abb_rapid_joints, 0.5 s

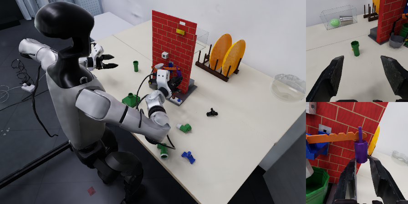R joints -51 -51 70 -6 46 -6 -51, 398 -81 136, 98 19 5, 17 -93 31, 19. L joints 41 85 2 -30 -57 -22 17, 262 231 120, 95 -19 -25, -23 -96 -14, 59. Camera -118 -534 683, 44 54 -72, 77 -64 0
T_ROB_R: MoveAbsJ [-51.3,-50.8,70.0,-5.7,45.9,-6.1,-50.9], vmax, fine, tool0;
T_ROB_R: g_MoveTo 18.8;
T_ROB_L: MoveAbsJ [40.6,84.8,1.7,-30.0,-57.3,-22.2,16.8], vmax, fine, tool0;
T_ROB_L: g_MoveTo 59.0;

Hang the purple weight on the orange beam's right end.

T_ROB_R: MoveAbsJ [-52.1,-48.5,70.6,-7.1,46.6,-2.9,-53.9], vmax, fine, tool0;
T_ROB_R: g_MoveTo 0.0;
T_ROB_L: g_MoveTo 59.6;
